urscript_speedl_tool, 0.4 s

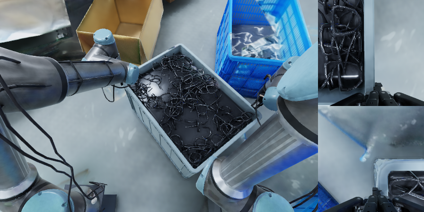R 449 771 380, 0 100 0, -81 0 -58, 0. L -232 775 542, -1 100 -1, -81 -1 -59, 0. Camera 1126, -3 89 45, 100 3 0

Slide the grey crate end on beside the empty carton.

speedl(in_tool([0.009, 0.013, 0.000, 0.01, -0.01, 0.06]), a=5) # right
rq_move(255) # right
speedl(in_tool([-0.012, -0.013, 0.000, 0.00, 0.02, 0.05]), a=5) # left
rq_move(255) # left
